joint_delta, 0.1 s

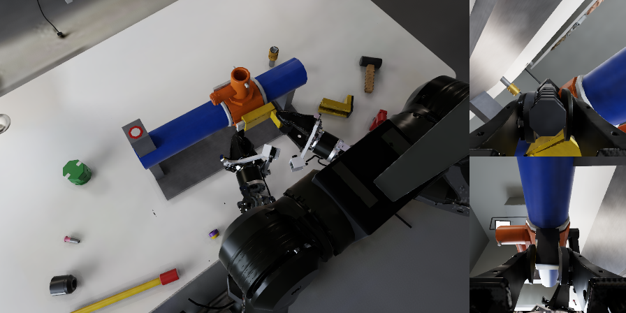R joints -27 21 -22 102 -81 -22 -4, 242 -99 150, 90 43 1, 0 2 -100, 30. L joints 13 -8 36 90 48 15 7, 271 -5 91, 91 -37 -17, 37 60 71, 23. Camera -6 206 852, 30 -21 -93, -58 -82 0

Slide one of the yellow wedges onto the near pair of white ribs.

R509482489496480505497486 L498502500495498509491486
